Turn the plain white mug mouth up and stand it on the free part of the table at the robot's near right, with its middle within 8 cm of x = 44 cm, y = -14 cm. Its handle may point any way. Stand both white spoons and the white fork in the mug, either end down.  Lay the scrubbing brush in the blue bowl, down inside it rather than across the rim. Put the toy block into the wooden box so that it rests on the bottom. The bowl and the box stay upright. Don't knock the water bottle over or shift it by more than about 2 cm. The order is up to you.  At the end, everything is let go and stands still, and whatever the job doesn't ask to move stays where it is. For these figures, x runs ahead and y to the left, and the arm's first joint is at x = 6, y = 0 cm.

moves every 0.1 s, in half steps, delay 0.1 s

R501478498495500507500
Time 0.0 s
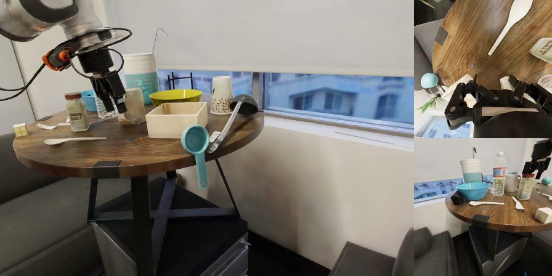C521 R438543415520598501435513575089e362438321

R500456496490502516500
R501426498483502528500
R504404508482502538500
R509406540480502544500
R513420569477502545500
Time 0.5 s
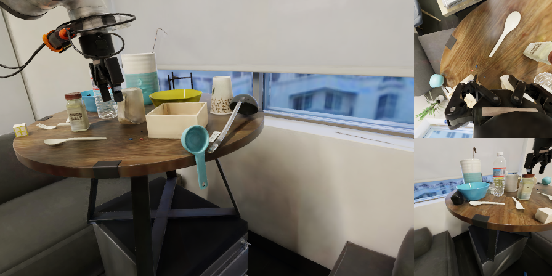C521 R437533413509599493436512576089e365438323

R516450595476500547500
R521472612475500546500
R520490597480498537500
R520496595481498535500
R517496587484498532500
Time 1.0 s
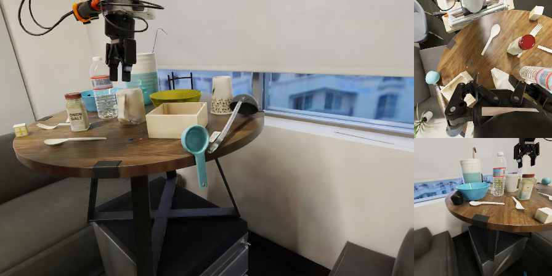C521 R439525425486597480435506576089e381441341

R513488581484498531500
R511486568489498524500
R509486561491498520500
R507486551493500519500
R505484544494500517500
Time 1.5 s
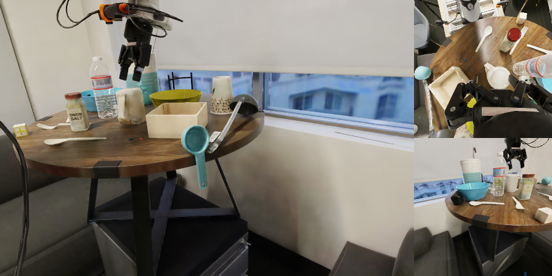C521 R441525436473592471434503575089e394451358

R503486539494500515500
R502488535495500513500
R501488532494500511500
R501488532494502511500
R499488532494502511500
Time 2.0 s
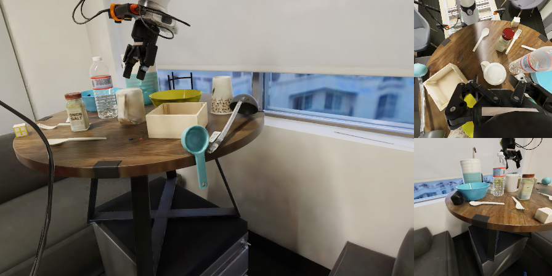C521 R442525441467589468433501574089e400458366

R499490525497502509500
R499490521498504506500
R497490514
R495488509
R493488506
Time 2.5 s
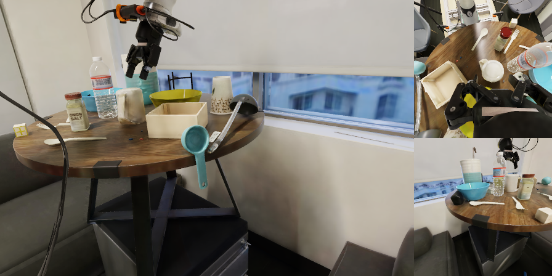C521 R443525444464587467432500574089e403463370

R492488505
R494490504
R497496503
hold
hold
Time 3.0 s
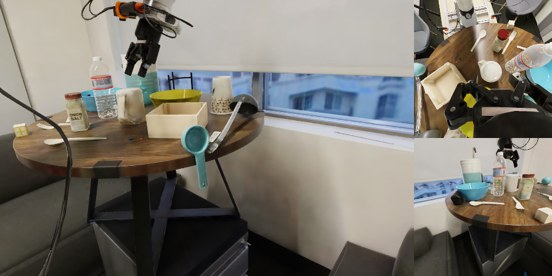C521 R442523445463587467434500575089e404464371

hold
hold
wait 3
R491524490
R481548482
R481548482
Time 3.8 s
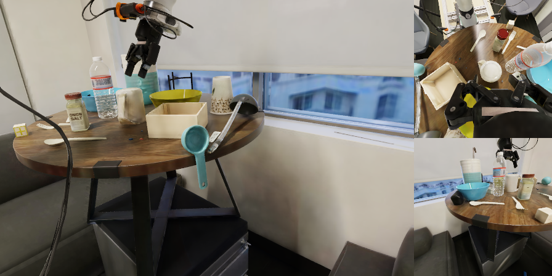C521 R442524445462586467434500575089e404464371

R480556478
R479552475
R479548475
R481538476
R483532477
